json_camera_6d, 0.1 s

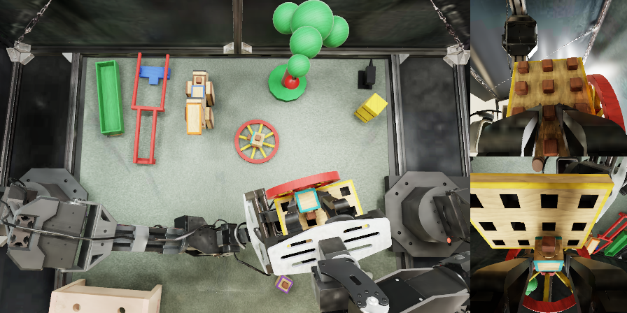R 109 68 502, -5 -37 93, -96 27 5, 31. L 119 109 546, 71 -32 -63, -28 -95 15, 12. Camera 861, 0 -15 -99
{"right": {"position": [0.109, 0.068, 0.502], "rotation": [0.269, 0.890, 0.368, -0.962, 0.269, 0.053], "gripper": 0.031}, "left": {"position": [0.119, 0.109, 0.546], "rotation": [0.641, -0.067, 0.765, -0.283, -0.947, 0.155], "gripper": 0.012}}

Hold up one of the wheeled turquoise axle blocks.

{"right": {"position": [0.109, 0.071, 0.504], "rotation": [0.299, 0.884, 0.358, -0.954, 0.288, 0.084], "gripper": 0.000}, "left": {"position": [0.121, 0.110, 0.554], "rotation": [0.636, -0.067, 0.769, -0.285, -0.946, 0.154], "gripper": 0.000}}
